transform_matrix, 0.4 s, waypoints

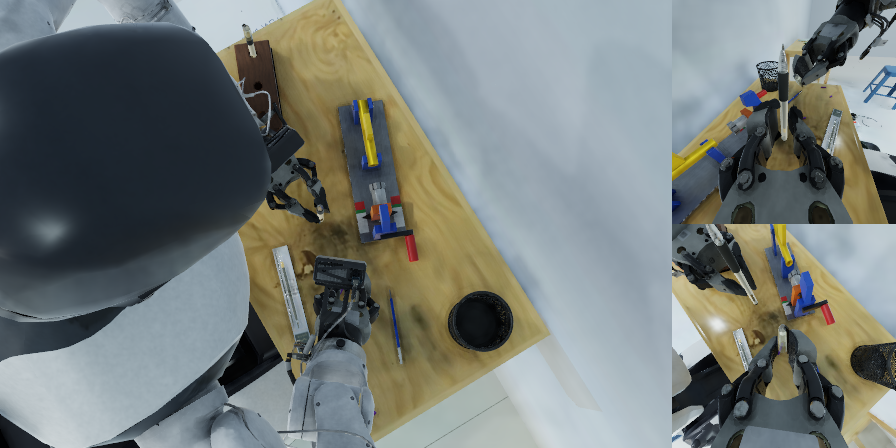R 236 -104 120, 50 61 -62, 78 -62 2, 14. L 245 3 115, 26 -97 -1, -97 -26 0, 11. Camera 155 -197 1359, 8 14 -99, 86 -51 0
right matrix: 0.374 0.784 0.496 0.236 0.493 -0.621 0.609 -0.104 0.785 0.017 -0.619 0.120; gripper: 0.014
left matrix: -0.002 -0.966 0.257 0.245 -0.008 -0.257 -0.966 0.003 1.000 -0.004 -0.007 0.115; gripper: 0.011

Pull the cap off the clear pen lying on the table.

right matrix: 0.514 0.807 0.291 0.219 0.717 -0.591 0.370 -0.148 0.470 0.018 -0.882 0.079; gripper: 0.000
left matrix: 0.003 -0.967 0.256 0.245 -0.015 -0.256 -0.967 0.003 1.000 0.000 -0.015 0.116; gripper: 0.000
